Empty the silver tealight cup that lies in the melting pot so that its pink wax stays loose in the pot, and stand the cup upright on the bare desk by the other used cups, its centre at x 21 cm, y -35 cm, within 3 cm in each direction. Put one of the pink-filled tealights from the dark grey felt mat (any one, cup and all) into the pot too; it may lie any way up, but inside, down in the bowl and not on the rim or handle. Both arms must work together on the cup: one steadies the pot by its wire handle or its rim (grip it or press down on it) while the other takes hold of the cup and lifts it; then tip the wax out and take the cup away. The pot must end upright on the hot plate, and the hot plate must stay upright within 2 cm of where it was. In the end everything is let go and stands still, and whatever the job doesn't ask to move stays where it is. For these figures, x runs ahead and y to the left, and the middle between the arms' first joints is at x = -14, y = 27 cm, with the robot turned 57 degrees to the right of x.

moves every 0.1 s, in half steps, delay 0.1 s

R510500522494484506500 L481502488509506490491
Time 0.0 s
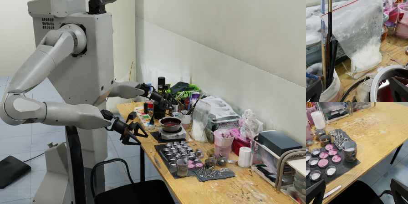C521 R494690631587537468465502406089e360637592 L539691750588537471468501405089e385679797

R520502544488466513500 L461506480517512483491
R531500561481450518494 L435516468526518478485
R535494568477444519494 L423524471533520473490
R541492570477440519493 L419522466534522471485
R542490568478442516500 L419524466536522470491
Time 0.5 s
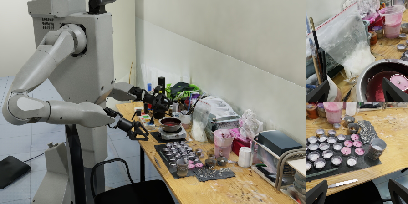C521 R500692649587550501510485402082e366636590 L526689740591520463458531414065e380674807

R530490536484466510500 L451518484522512484500
R529492534486470509500 L451518482520512486490
R518500532489474510500 L471510491515506488490
R523498540489470510500 L452512473519516482495e502482546
R524494532489472506500 L466514489515508488500e503486537
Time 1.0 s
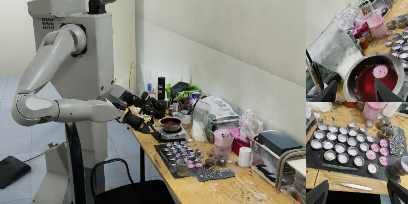C521 R505691662576561523545475414080e378638588 L514690733589510455458555428050e377668819

R530496548484460514492 L449518478522514484491
R537498565479446518492 L439516473529518475491
R545496584475434524493e631510503 L431522461535524468490
R556490595470424524500e667502507 L442532470536522470495
R559492604466414529494e701486514 L468536477533522469495
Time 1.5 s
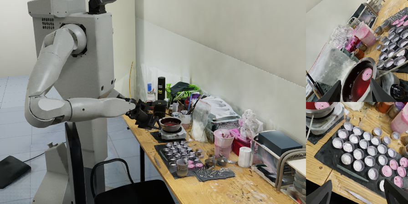C521 R510692673560571537571474435069e392639589 L500694725583503444464579451035e381665828

R561496616461404533500e737472524 L487538481533522467500e566506546
R567496627452396537495e773454541 L505542483534522466500e576512540
R573494635442388538500e807434560 L513540484536522464500
R577494640424390536500e838412585 L515538488531518468500
R581494645406390534500e861390615 L509538484528518471500
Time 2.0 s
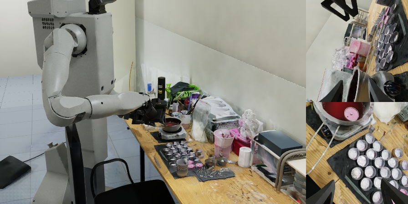C521 R515694688538581545591477465063e414639592 L498703719569499428484597482033e394666836

R585494646382394528495e883368650 L507528491520512480500
R590492646363396522495e897346689 L508520497514508486500
R594490647348400515495e904324732 L505510502506502494500
R600488647333402508500e904304778 L503504501
R604488639323404501500e884302811 L501504502
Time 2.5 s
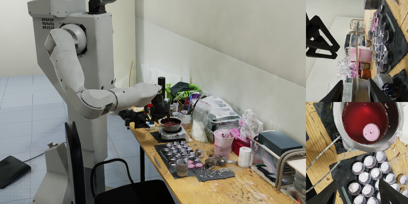C521 R519696704520592533598480498056e442633601 L499707717564499423494600493033e401667838

R608488633317406494500e851326838 L501504502
R605496613324414490500e805360829 L501504502
R602504599333422486500e761392820
R594510583350432485500e715426792
R585514569366442483500e673456763
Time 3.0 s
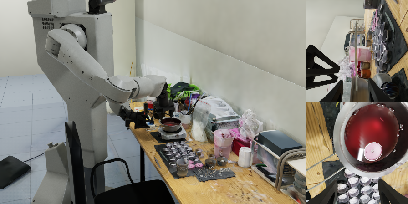C521 R524699714514599504595486528056e466625618 L499707717564499423494600494033e401667838

R577510559383452483500e635478730
R565506551402462483500e601496695
R554498544422472484500e575500660
R542490538442480487500e553500623
R529488532462488490500e535500585
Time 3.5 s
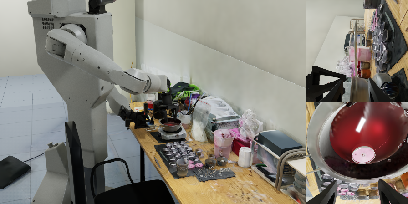C521 R532702719522591465588497548056e479623638 L499707718564499423494600494033e401667838

R513492525483494495500e516500545
R503496509
R501502491
R500502489
R499502492
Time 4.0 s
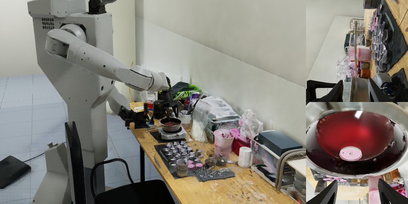C521 R534701723526588459586499551056e483623647 L499707718564499424494600494033e401668838

R499502496
hold
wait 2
R496504495 L508500480
R495506491 L517500458
R495518487e476538487 L528496443499500498487
